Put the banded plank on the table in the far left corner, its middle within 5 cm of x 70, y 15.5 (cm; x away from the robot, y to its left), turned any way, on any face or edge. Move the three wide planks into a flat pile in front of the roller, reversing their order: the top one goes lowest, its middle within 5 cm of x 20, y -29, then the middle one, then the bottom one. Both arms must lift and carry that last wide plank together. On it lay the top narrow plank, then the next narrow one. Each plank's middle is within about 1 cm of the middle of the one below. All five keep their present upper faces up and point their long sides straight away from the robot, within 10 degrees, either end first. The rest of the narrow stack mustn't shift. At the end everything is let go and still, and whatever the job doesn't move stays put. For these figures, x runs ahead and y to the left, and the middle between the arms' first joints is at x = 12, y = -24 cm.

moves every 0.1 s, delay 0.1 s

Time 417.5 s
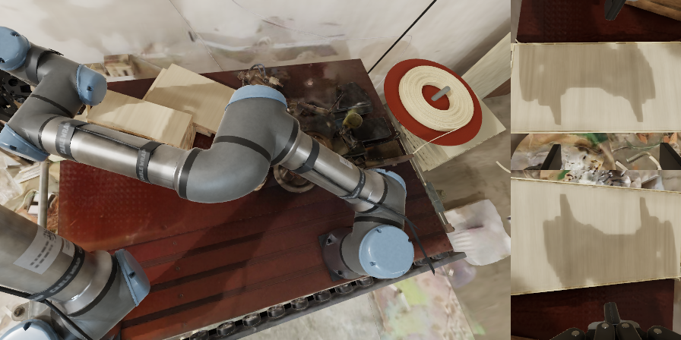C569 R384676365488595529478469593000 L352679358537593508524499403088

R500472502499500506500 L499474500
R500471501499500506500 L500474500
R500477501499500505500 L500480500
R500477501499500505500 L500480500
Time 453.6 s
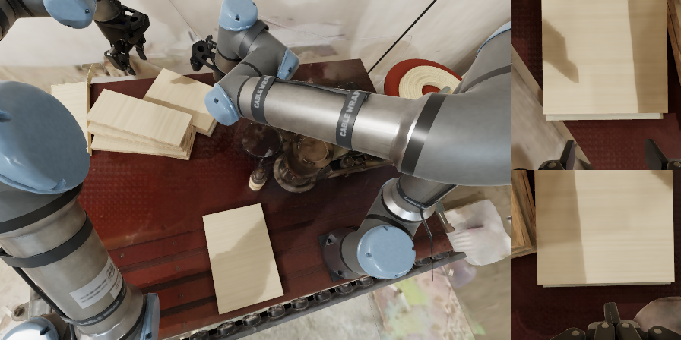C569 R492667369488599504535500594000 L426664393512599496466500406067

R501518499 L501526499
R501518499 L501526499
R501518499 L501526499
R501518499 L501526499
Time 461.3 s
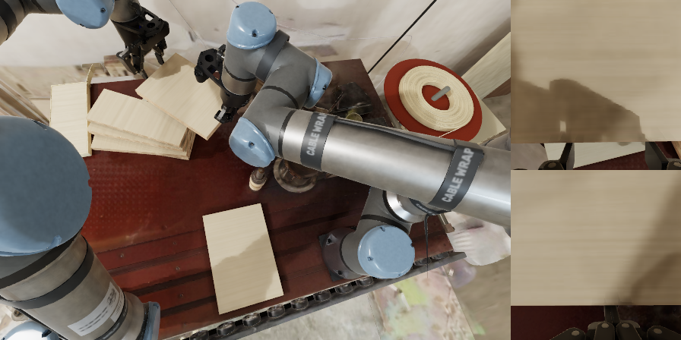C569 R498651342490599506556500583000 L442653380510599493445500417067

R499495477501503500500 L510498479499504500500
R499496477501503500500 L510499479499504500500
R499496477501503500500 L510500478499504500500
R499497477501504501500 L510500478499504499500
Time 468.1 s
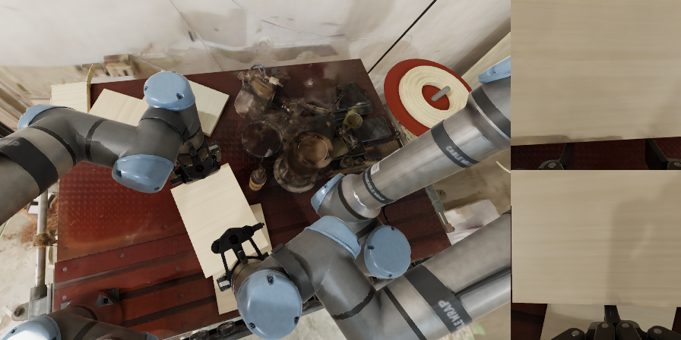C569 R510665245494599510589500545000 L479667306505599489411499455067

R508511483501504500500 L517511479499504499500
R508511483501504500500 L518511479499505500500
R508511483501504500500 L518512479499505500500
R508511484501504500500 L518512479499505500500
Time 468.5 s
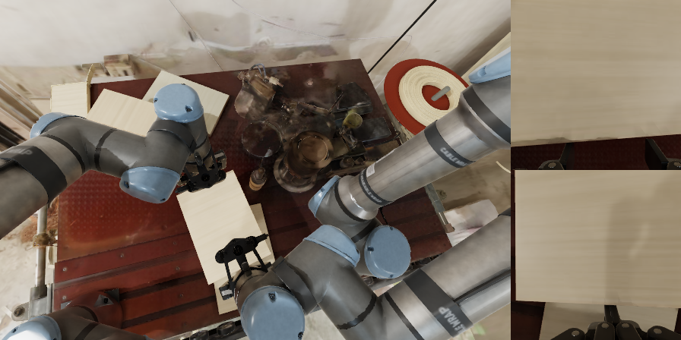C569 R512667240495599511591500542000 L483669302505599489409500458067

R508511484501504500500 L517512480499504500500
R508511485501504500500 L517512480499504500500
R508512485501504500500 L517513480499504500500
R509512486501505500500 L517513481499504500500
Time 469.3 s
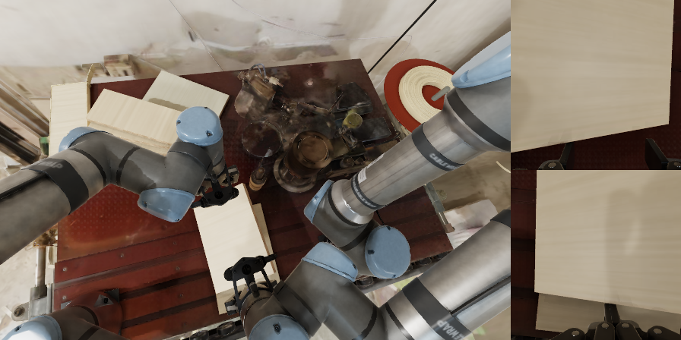C569 R515672231496599511594500535000 L491674295504599489406500465067

R508513487501504500500 L517513481498505500500
R507513487501504500500 L517514481498505500500
R507513487501505500500 L517514481498505500500
R507514487501505500500 L517515482499505500500
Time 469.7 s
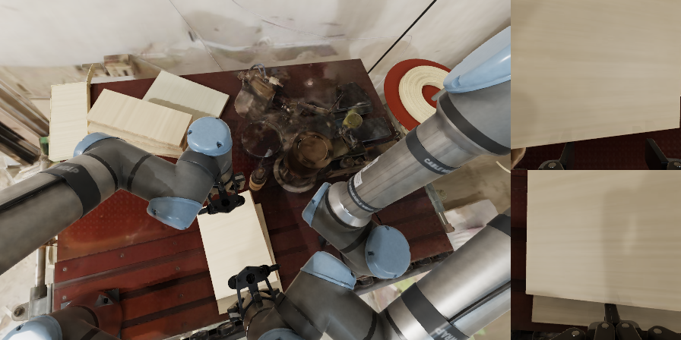C569 R517675227496599512595500532000 L495676291504599488405500468067

R507514488501505500500 L517515482499505500500
R507515488501505500500 L517516482499505500500
R507515488501505500500 L517516482499505500500
R507515488501505500500 L517516481499505500500
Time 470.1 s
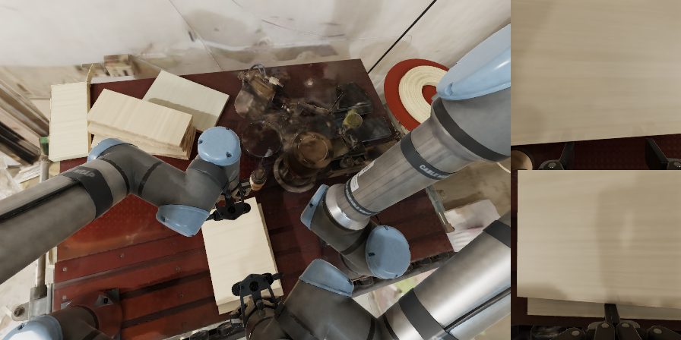C569 R519678223496599512596500528000 L499680288503599488404500472067

R506514489501505500500 L516515482499505500500
R505514493501503500500 L512515485498504500500
R504514497 L508515489498503500500
R503513500 L504513491
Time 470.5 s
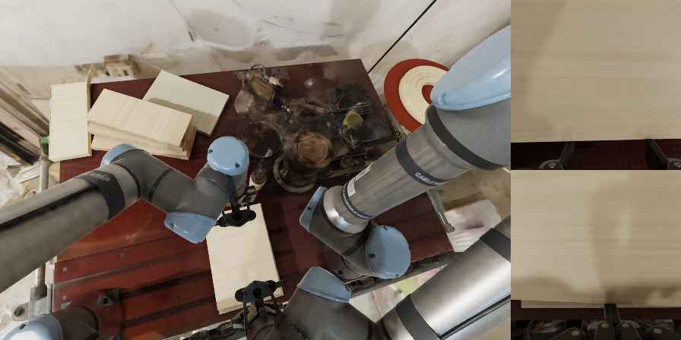C569 R520681220497599512597500524000 L503683285503599488403500475067

R502511502 L502512493
R501508502 L501510494
R500500500 L500500500500500500500
R500500500
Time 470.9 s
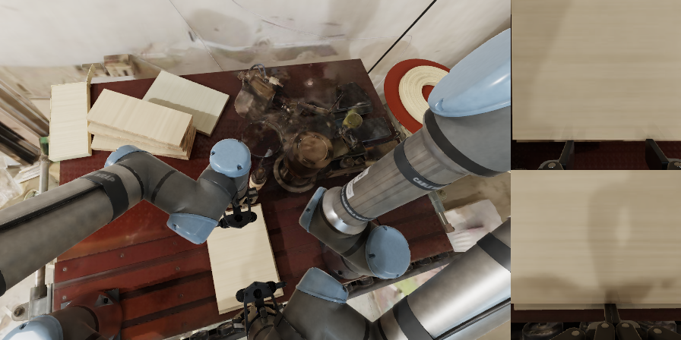C569 R520683220497599512597500524000 L504684285503599488403500476067

L499499500
L499494500
L499494500
L500494500
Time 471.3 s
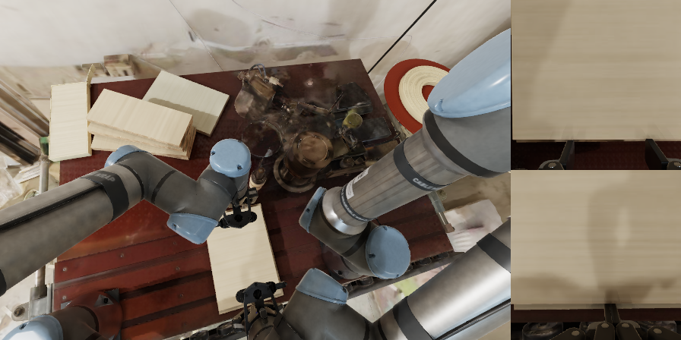C569 R520683220497599512597500524000 L504684285503599488403500476067

L500496500
L500497500
hold
hold
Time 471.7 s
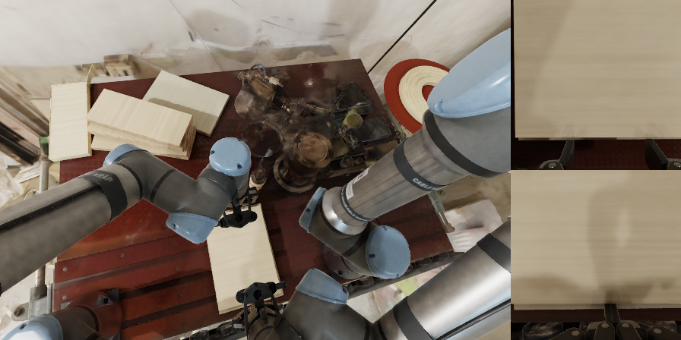C569 R520683220497599513597500524000 L503682285503599488403500476067

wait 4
R500498497 L498499503
R499496494499500500500 L497497507
R499490494499496500500 L497491507
R499485494499493500500 L498485506
R500482496499489500500 L498480504
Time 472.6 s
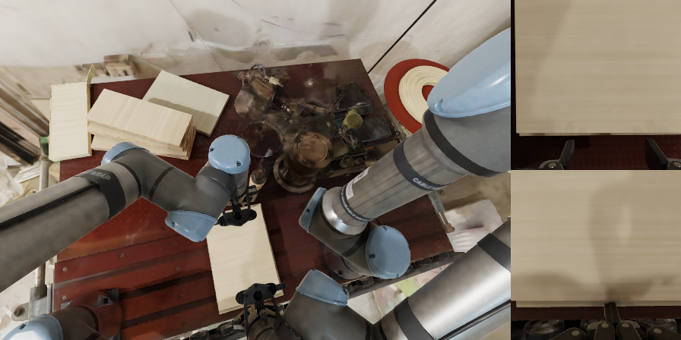C569 R520682219497599512597500525000 L503681286503599488403500476067

R500480497499487500500 L499478502
R500479498500485500500 L499477501
R500478499500485500500 L500476501
R500477499500484500500 L500476501
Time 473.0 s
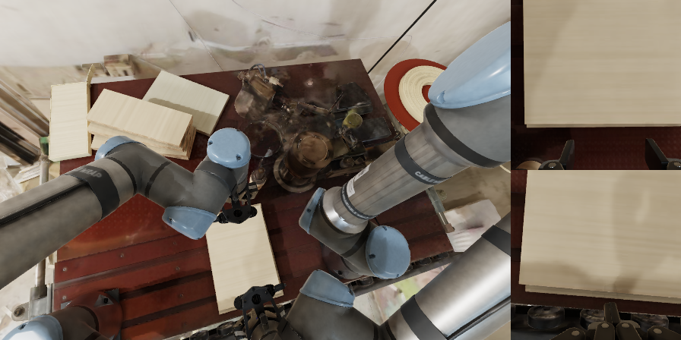C569 R520678218495599511594500534000 L503676287503599488403500476067

R500477499500485500500 L500476501
R500477499500484500500 L500475501
R500477499500484500500 L499475501
R500477499500484500500 L499475500
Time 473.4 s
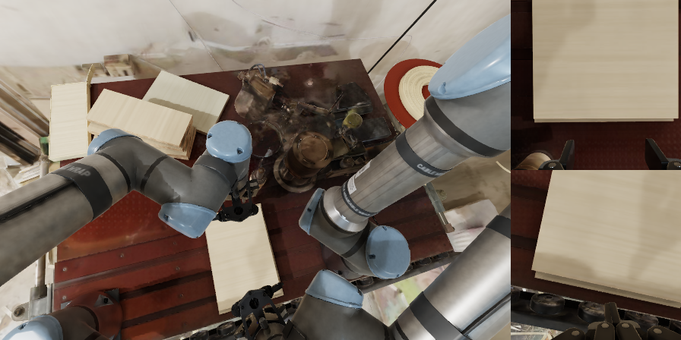C569 R520672218494599511589500546000 L503670287503599488403500476067

R500478499500484500500 L499476500
R500478499500485500500 L500476500
R500477499500485500500 L500476501
R500477499500485500500 L500475501
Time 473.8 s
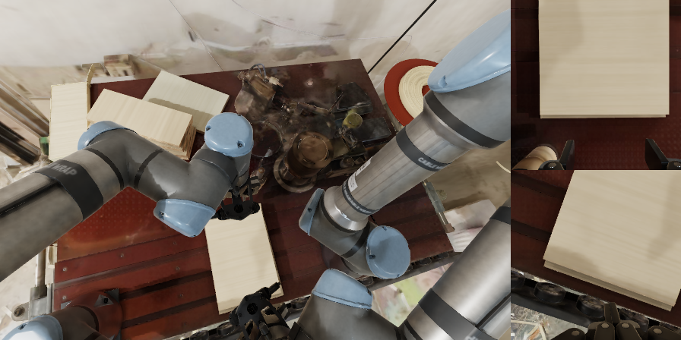C569 R520667218493599510582500557000 L503664287503599488403500476067

R500477499500484500500 L500475501
R500483499500488500500 L500481501
R500488499500492500500 L500487500
R500493499500495500500 L500493500
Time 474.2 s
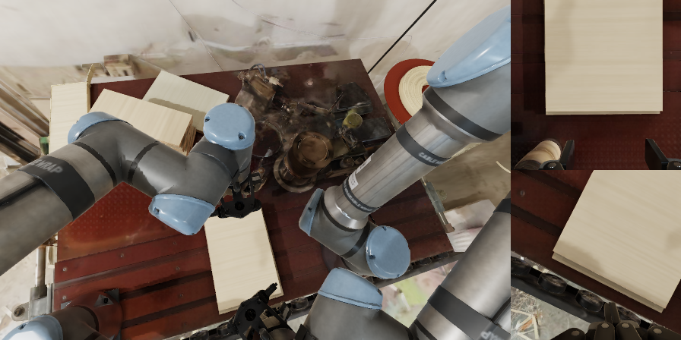C569 R520662218492599509574500567000 L503659287503599488403500476067

R499496499 L500497500
R499498499
hold
hold
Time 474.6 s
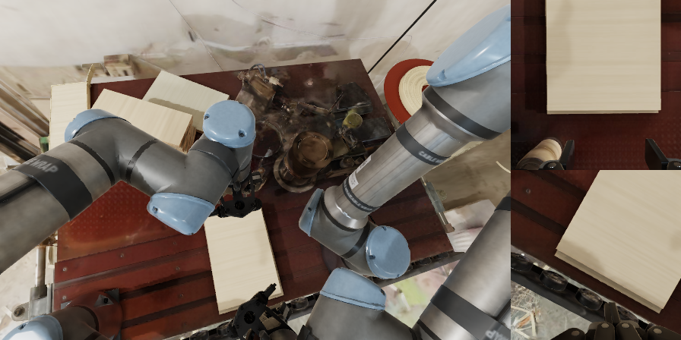C569 R520661218491599509572500569000 L503657287503599488403500476067

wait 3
L498499510500497500500
L494498538500491500500
L484496579500482500500
L467497625500472500500
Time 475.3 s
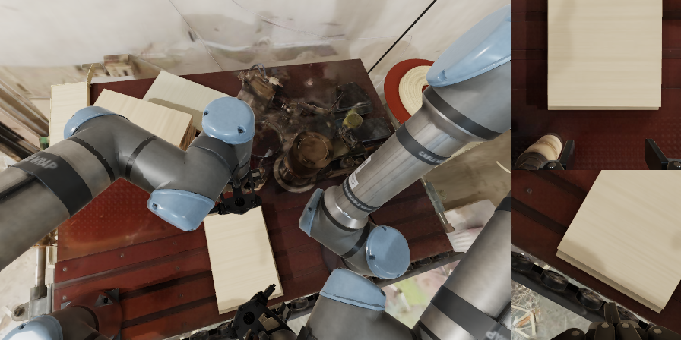C569 R520661218491599509572500569000 L502657290503599488403500474067

L470498610500475500500
L448502641500468500500
L456503607499475500500
L429508636499468500500
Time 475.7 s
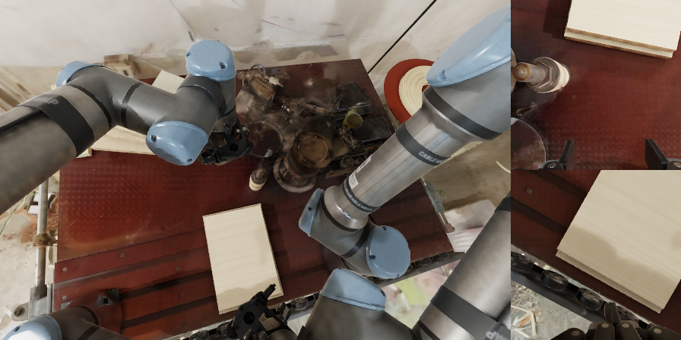C569 R520661218491599509572500569000 L495656318506599490412500453067

L441508604499475500500
L410514631500467500500
L426512600500475500500
L394519620500468500500
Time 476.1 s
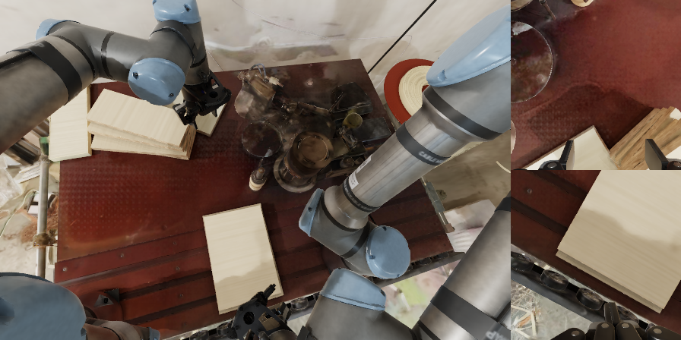C569 R520661218491599509572500569000 L479658347508599491425500434067

L415516590500475500500
L388523601500470500500
L412519574500477500500
L394524578500474500500
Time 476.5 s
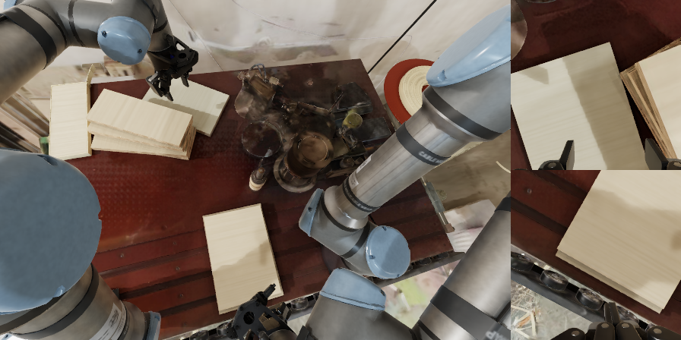C569 R520661218491599509572500569000 L456662372510599493443500418067

L419519556499481500500
L413521554499480500500
L426518542499484499500
L445514530500488499500
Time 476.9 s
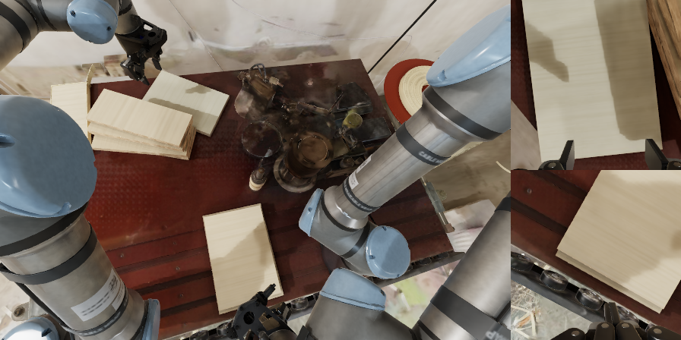C569 R520661218491599509572500569000 L434666388511599495459500409067

L464510518500492499500
L480506510500496500500
L490504505
L495503503
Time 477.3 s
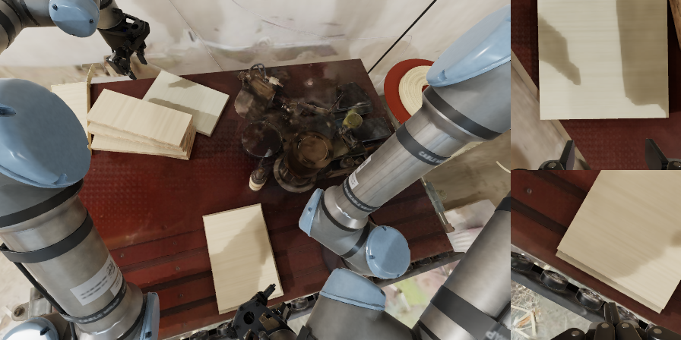C569 R520661218491599509572500569000 L424669394512599496466500406067

L497502501
L499502500
hold
hold
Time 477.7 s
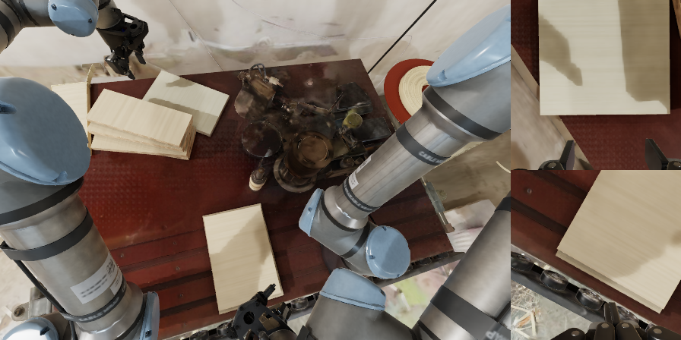C569 R520661218491599509572500569000 L423669394511599496466500406067

R499500501
R497499503
R492499505500499499500
R486498509
R479496513499497498500
R472495518499496498500
R466495523499495498500
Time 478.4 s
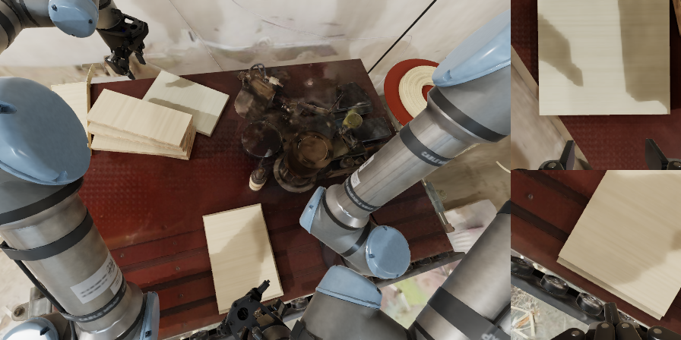C569 R517660220492599509571499570000 L423670394511599496466500406067

R460495529499495498500
R455495536499494498500
R451495544499493498500
R447495552498493498500
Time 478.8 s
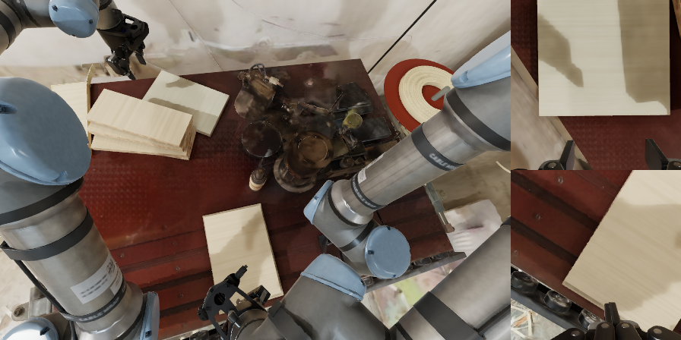C569 R508659226494599508568499573000 L423670394511599496466500406067

R445496561498492498500
R444498571498492498500
R444499580498491499500
R446501590498491499500
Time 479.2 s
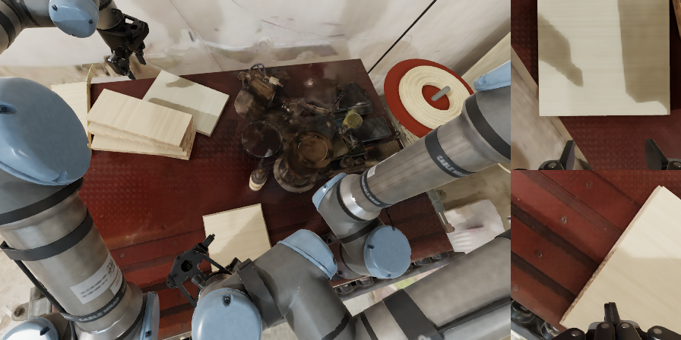C569 R495658240495600506563498578000 L423670394511599496466500406067

R449503600498490500500
R453505609498490500500
R460507618498490501500
R467508625499490501500
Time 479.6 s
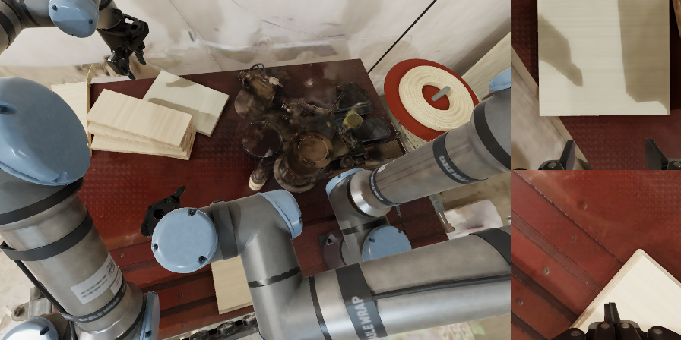C569 R482659263495600504557499582000 L423669394511599496466500406067

R478507597499493501500
R485508601499493502500
R492510605500493502500
R498512617500492502500
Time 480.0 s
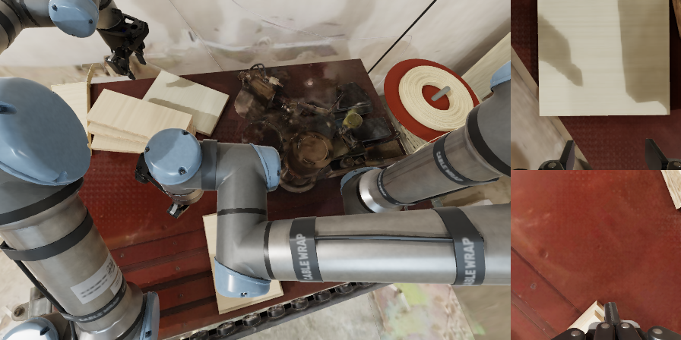C569 R476660289494600503551501586000 L423669394511599496466500406067

R506514626500492502500
R514515629501491502500
R514512599501493502500
R519512596501494502500
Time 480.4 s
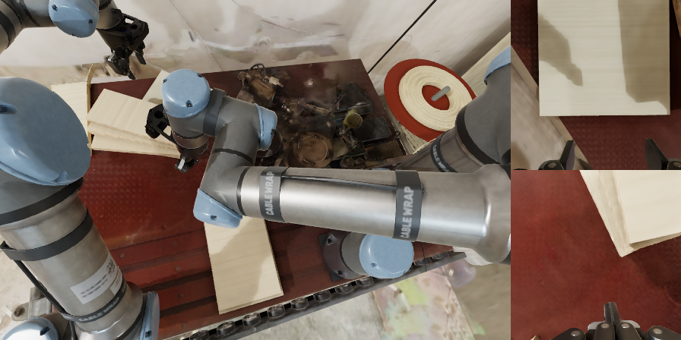C569 R476664318492600502545501590000 L423669394511599496466500406067

R524513593501494502500
R530514596501494502500
R535515596501494502500
R537514590502494502500
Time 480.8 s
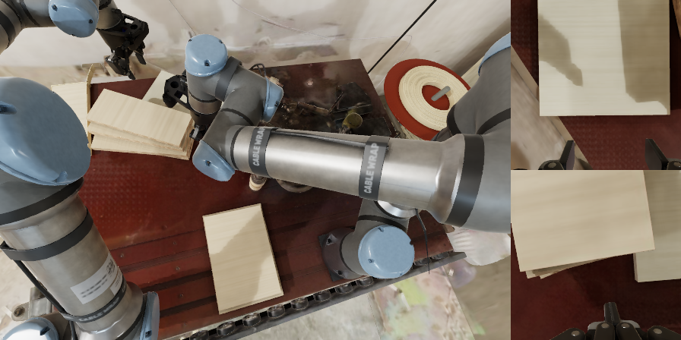C569 R481667341491600503540501592000 L423669394511599496466500406067

R537513580502495502500
R534512568502496501500
R528510554501497501500
R521507538
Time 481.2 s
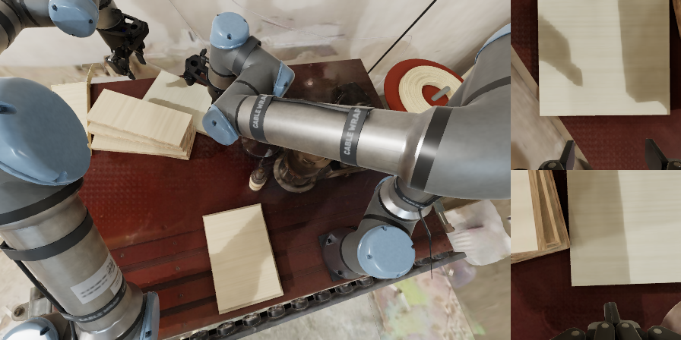C569 R490670361489599504536500593000 L423669394511599496466500406067

R513505524
R508503514
R504501507
R502501504
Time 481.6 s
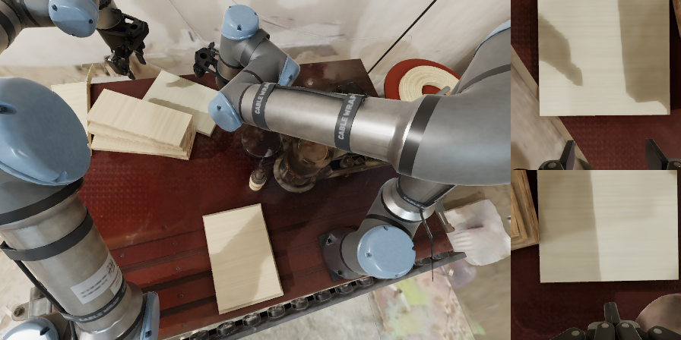C569 R494671368489599504534500594000 L423669394511599496466500406067

R500500502
hold
hold
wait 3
R500505500 L500506500500500500517
